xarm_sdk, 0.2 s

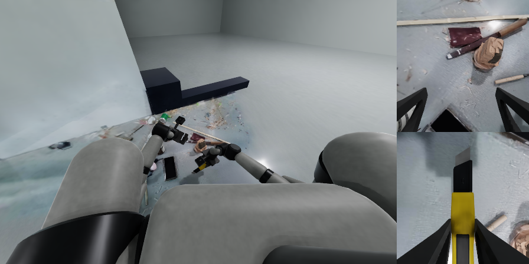R 399 14 94, -11 35 -93, 81 57 12, 29. L 540 165 205, 52 -30 -80, -52 -85 -1, 89. Base. Camera 63 56 741, 69 0 -72, -1 -100 0
right.set_servo_cartesian([399.0, 13.8, 94.5, 172.6, -20.2, 127.5])
right.set_gripper_position(273)
left.set_servo_cartesian([540.0, 165.5, 205.0, -179.0, -37.1, -32.0])
left.set_gripper_position(843)
base.move(0.0, 0.0, 0.0)

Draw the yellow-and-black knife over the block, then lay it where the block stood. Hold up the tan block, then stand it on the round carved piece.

right.set_servo_cartesian([392.1, 38.6, 91.8, 173.0, -21.1, 128.2])
right.set_gripper_position(0)
left.set_servo_cartesian([531.5, 189.2, 208.6, -178.3, -36.9, -30.6])
left.set_gripper_position(850)
base.move(0.0, 0.0, 0.1)
